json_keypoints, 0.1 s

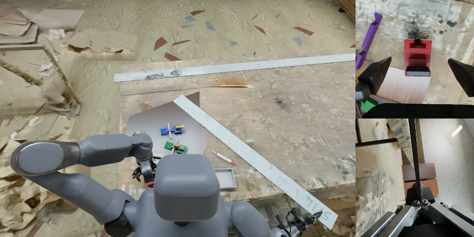R 75 -774 4, 42 -91 0, -1 0 100, 3. L 206 155 135, -15 -4 -99, -30 95 1, 88. Camera -113 31 1141, 57 -2 -82, 0 -100 2
{"right": {"points": [25.0, -664.9, 3.4, 75.2, -773.9, -7.9, 75.0, -774.0, 15.2]}, "left": {"points": [224.6, 159.9, 253.9, 190.0, 206.7, 135.8, 222.4, 103.5, 135.0]}}

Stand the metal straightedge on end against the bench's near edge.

{"right": {"points": [1.2, -686.7, 3.6, 50.4, -796.2, -6.1, 50.3, -796.2, 13.9]}, "left": {"points": [224.4, 159.9, 253.8, 189.9, 206.8, 135.8, 222.1, 103.6, 134.9]}}
